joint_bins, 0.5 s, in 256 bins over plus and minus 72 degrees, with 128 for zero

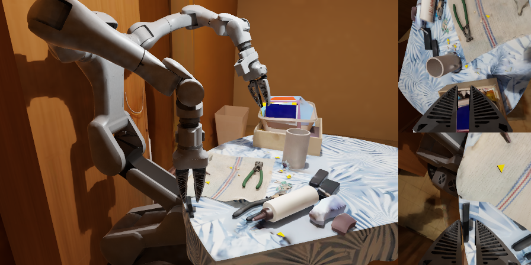R joints 35 -54 -142 -111 18 -16 57, 461 -256 36, 0 1 -100, 88 47 0, 31. L joints -47 57 131 -112 -17 27 -57, 606 241 232, 41 -4 -91, -86 33 -39, 27. Camera 729 -915 510, -32 88 -34, 94 34 0

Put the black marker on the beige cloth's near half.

127 128 127 128 128 128 127 65 128 128 128 128 128 128 128 56
